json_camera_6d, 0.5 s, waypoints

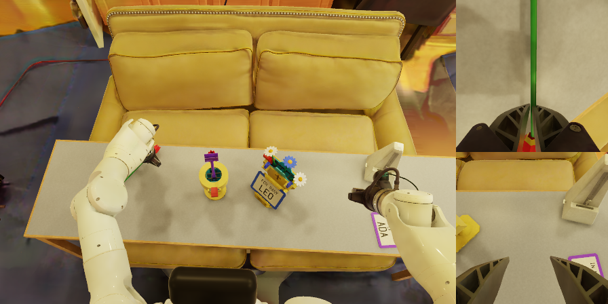R 423 133 1033, 3 -4 100, 100 5 -3, 44. L -332 22 1358, -14 26 96, -77 -64 6, 5. Camera 1450, -1 -46 -89
{"right": {"position": [0.423, 0.133, 1.033], "rotation": [0.046, -0.998, -0.041, 0.998, 0.047, -0.032], "gripper": 0.044}, "left": {"position": [-0.332, 0.022, 1.358], "rotation": [-0.628, 0.723, -0.289, -0.765, -0.641, 0.060], "gripper": 0.005}}

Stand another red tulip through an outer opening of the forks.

{"right": {"position": [0.422, 0.133, 1.033], "rotation": [0.045, -0.998, -0.041, 0.998, 0.046, -0.030], "gripper": 0.044}, "left": {"position": [-0.255, 0.008, 1.200], "rotation": [-0.522, 0.804, 0.286, -0.831, -0.554, 0.040], "gripper": 0.000}}
